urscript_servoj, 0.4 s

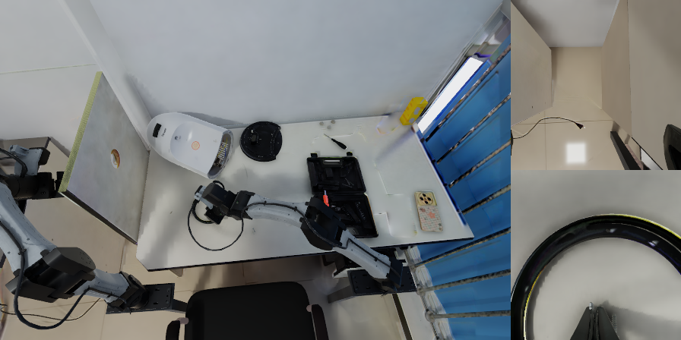R joints 63 149 125 -26 0 4, 290 181 14, 28 57 -77, 87 -50 -5, 3. L joints 42 90 110 -89 19 37, 273 567 300, 47 -1 -88, 0 -100 1, 98. Camera -102 15 956, 51 -2 -86, -6 -100 -1
servoj([1.1052, 2.6089, 2.1875, -0.4610, -0.0003, 0.0739]) # right
rq_move(246) # right
servoj([0.7247, 1.5732, 1.9196, -1.5456, 0.3248, 0.6538]) # left
rq_move(0) # left

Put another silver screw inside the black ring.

servoj([1.1048, 2.6007, 2.1825, -0.4492, -0.0003, 0.0712]) # right
rq_move(255) # right
